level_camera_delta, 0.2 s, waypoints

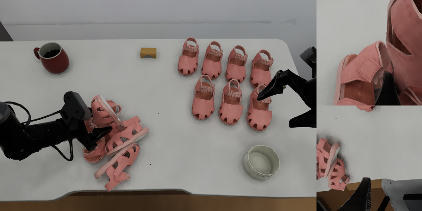R 273 487 285, -47 88 9, 78 46 -43, 95. L -157 616 321, 65 58 50, 58 5 -81, 59. Camera 712, 0 86 52, 100 0 0

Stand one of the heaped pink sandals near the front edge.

R500500500500500500501 L502500501500500501459
